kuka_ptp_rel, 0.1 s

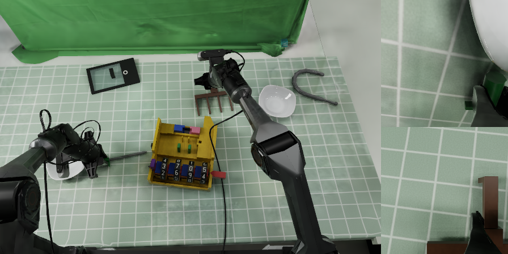R joints 22 145 -132 -7 53 17, 569 -80 50, 46 9 -88, 18 -98 0, 33. L joints 5 99 -48 -20 42 -83, 289 279 15, 6 -19 -98, 97 24 1, 16. Camera -1 -1 860, 44 0 -90, 0 -100 0

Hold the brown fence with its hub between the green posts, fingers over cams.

R: PTP_REL {A1 -0.03, A2 0.46, A3 -0.41, A4 0.02, A5 -0.04, A6 -0.04}
R: GRIP(33.0)
L: GRIP(0.0)
